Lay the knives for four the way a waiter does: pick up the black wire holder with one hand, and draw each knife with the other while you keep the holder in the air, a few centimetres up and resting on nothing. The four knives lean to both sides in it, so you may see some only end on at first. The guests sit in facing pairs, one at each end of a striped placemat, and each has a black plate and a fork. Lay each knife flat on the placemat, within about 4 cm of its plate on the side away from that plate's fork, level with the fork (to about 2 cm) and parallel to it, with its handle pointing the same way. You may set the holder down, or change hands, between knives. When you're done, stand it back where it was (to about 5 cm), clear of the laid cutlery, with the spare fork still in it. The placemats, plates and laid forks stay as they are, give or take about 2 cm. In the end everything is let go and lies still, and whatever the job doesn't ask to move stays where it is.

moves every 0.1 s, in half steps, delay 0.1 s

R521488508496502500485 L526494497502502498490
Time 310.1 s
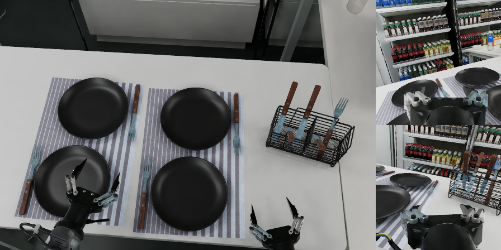C564 R554757324487528595597486518090e589736168 L448741342528524593593515468090e395727190

R542478514492506503485 L550490493506506495490
R557460522492508501472 L569484489507508491480
R559460522490508501480 L571486489507508491486
R561456524490508503473 L575482490507510491479
R561456524490508503482 L575484490505508491486
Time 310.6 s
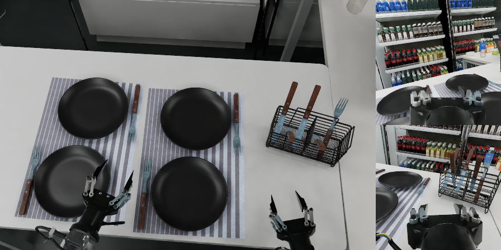C564 R565753327491537592598490514059e592737172 L461739341534518592592513464068e398730191

R561456524488510501479 L573482491507508491482
R561456524486512501487e625462566 L575482488507510491488
R561454526486514503488e704404588 L573486489507508493486
R560462522480510500493e705376600 L573486489505508493491
R560462522476512500500e661376603 L573488489505510491491
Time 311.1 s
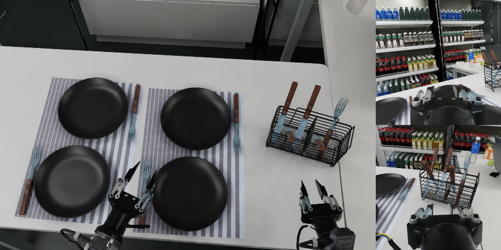C564 R579744332498549587600496505033e612730186 L479735338541510591590509458044e403736194

R563456526476514500500e618386599 L571486491507508491494
R557456528478514502500 L571488491505508491495
R559460532478516502500 L573488491505510491500
R556464539476518502500e550406598 L571486491507510493500
R555462547474518503500e538406603 L573488489505508493500
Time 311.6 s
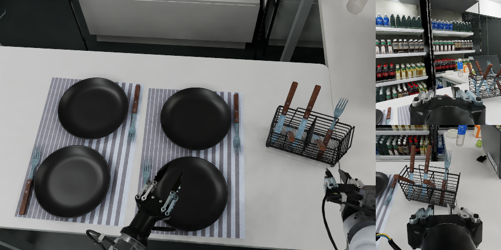C564 R592736337505568573600501492030e638705209 L496731336549501587587506451036e410741198

R550462555472520505500 L573488489505508491500
R546462560472520505500 L573486489505510491500
R540464562472520505500 L571490491505510493500
R542468562470522503500 L571486491505508493500
R538490557478518502500 L573488491505508491500
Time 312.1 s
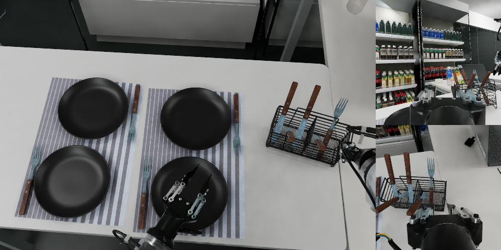C564 R601730349511586550597502475030e642686234 L514727333555494583584503445036e418746202

R535512551486512501500 L573486489505510491500
R520520524492506501500 L573490489505510493500
R511506509 L571488489507510493500
L573488491505510493500e518512542
Re504468500 L571490491505508493500e515510549
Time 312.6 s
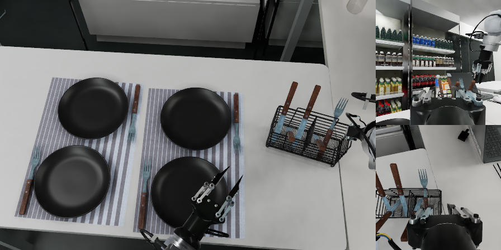C564 R606731356513590541595500468030e639676246 L531723331560485578579501439036e427750208

Re504462500 L545492491504506496500
R508498499 L540498494502506498500
L540494498502506498500
L544492496504506496500e508504537
Re504466500 L530496497e494500539
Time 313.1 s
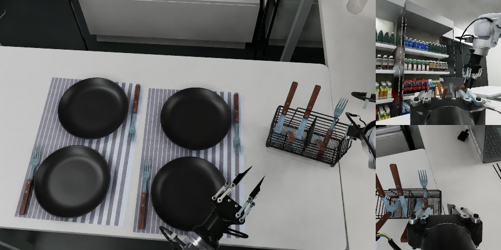C564 R606731357514590542595500468030e640673246 L543721330563481575576500435036e431752215

Re504462498 L524500502
R506500499 L521498506
L519498508
L517498506502502498500e495498535
Re502472500 L515498507e488496539
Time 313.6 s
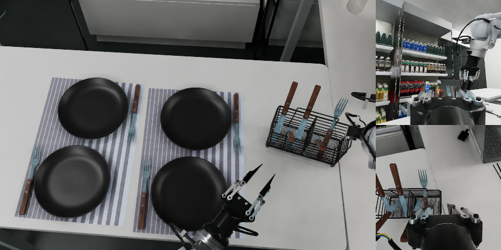C564 R606731357514590541595500468030e640669246 L548720331564479574575499434036e432752222

Re500470500 L515500507
L515500505
L511502505
L504500502e492496519
L502502500e490496517
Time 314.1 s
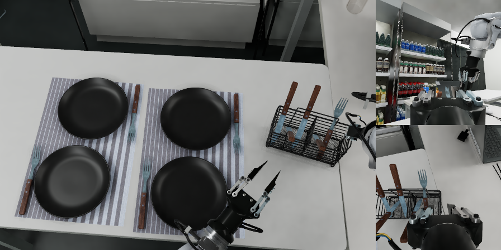C564 R607731357514590541595500468030e640666246 L550719332564478573575499434036e431752227

hold
hold
hold
hold
hold
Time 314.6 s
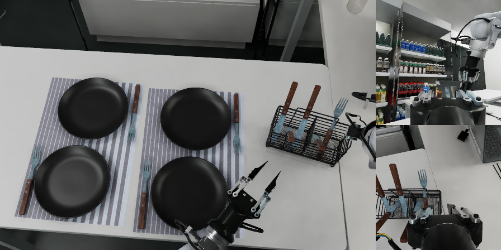C564 R607731357514590541595500468030e640665246 L551719332565478573575500434036e430752229

R503514508
R506530518
R510546519
R510552519
R510552519500500500487
R508552519500498500487e492498519
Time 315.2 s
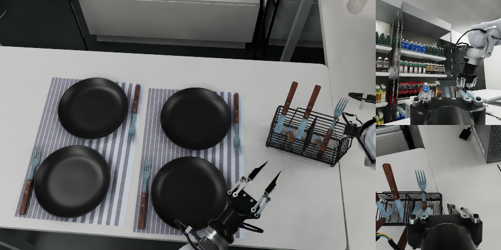C564 R608739361513590542595501468029e639667249 L551719332565478573575500434036e430752229

R510542515498500498482e492490517
R511530511498500498488
R505514510500500500491
R504512504
R500506500500500498493
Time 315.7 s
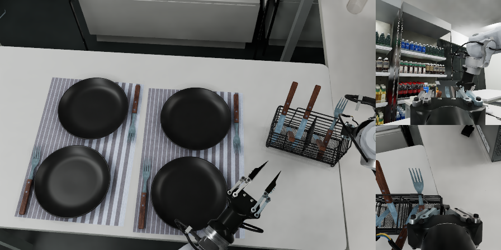C564 R609746365513590542595501469006e637667252 L551719332565478573575500434036e430752229

R500504500500500498495e498490502
Re498488502
R496504498
R498504498
R498486498
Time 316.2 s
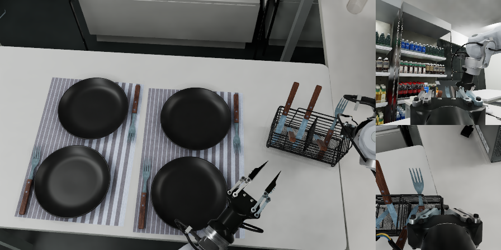C564 R610747365514590542595500469003e637665252 L551719332565478573575500434036e430752229

R498468498
R491440495500504500497
R485416495504508502498
R464432485506514501498
R453460473504522500498e495478509
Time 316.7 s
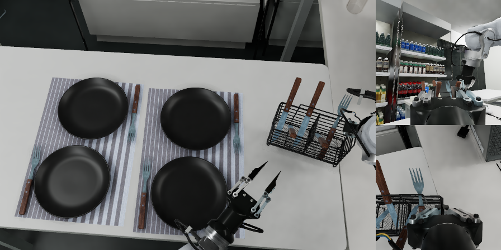C564 R608738362516590540593500464003e637663252 L551719332565478573575500434036e430752229

R442484462500522500498e490484517
R442486462502520500498
R466488479502512500498
R466488483502510500498
R470486481502516500498
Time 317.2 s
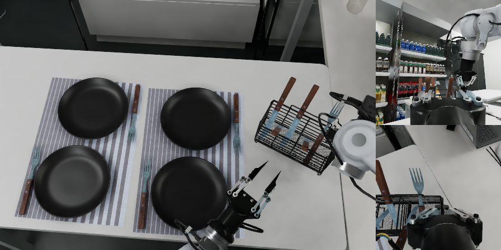C564 R598735353523590536585500447003e635661255 L551719332565478573575500434036e430752229

R464488479502512500498
R475488490504506500498
R481490492502506500498
R483490492502508500498
R481490494502506500498
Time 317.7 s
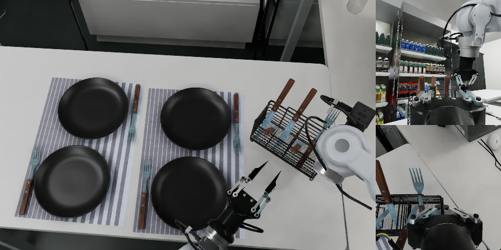C564 R592735349527590534579500439003e633660258 L551719332565478573575500434036e430752229

R485490495502504500498e493484507
R485490495502504500498e495482507
R487488495502504500498
R487490495502506500498
R492492499
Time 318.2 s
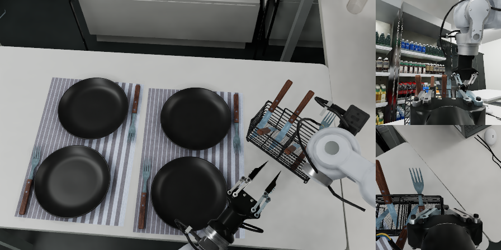C564 R589734346528590532576500435003e632658260 L551719332565478573575500434036e430752229

R494492503
R498492502
R498492504
R498492504
R500494504
R500496502
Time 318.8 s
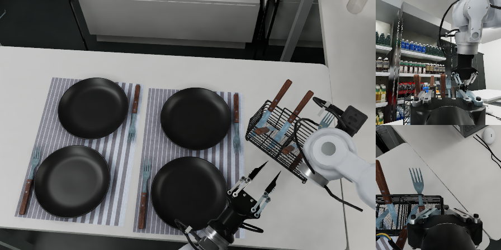C564 R588734346529590533575500434003e631658260 L551719332565478573575500434036e431752229

hold
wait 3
L518500518
L536502535498498502500
L547494544
L547488546e535494565
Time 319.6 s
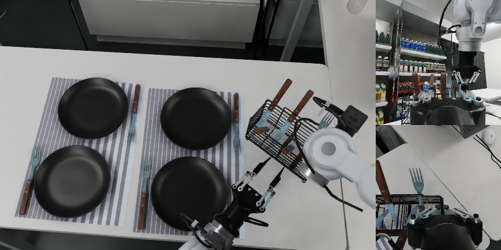C564 R588734346529590533575500434003e631658260 L555719336564479574575500434036e434752233

L536490541e519490568
L531492531
L520496514500500500465
L509496505500500500465
L504500500500500500476e497498508
